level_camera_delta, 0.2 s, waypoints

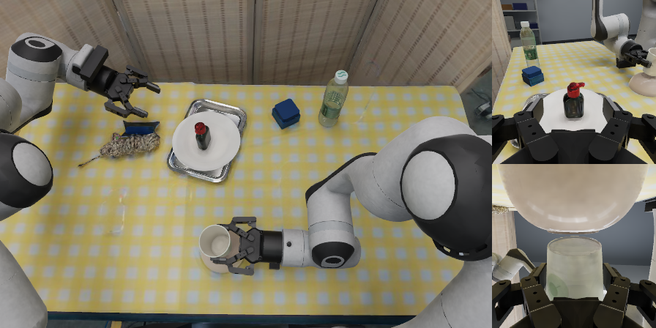R -68 791 134, -100 1 6, -6 0 -100, 64. L -255 724 498, 91 31 -29, -31 0 -95, 72. Camera 898, 0 92 40, 100 0 0

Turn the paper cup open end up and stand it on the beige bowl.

R499509501500499502500 L500500500500500500501
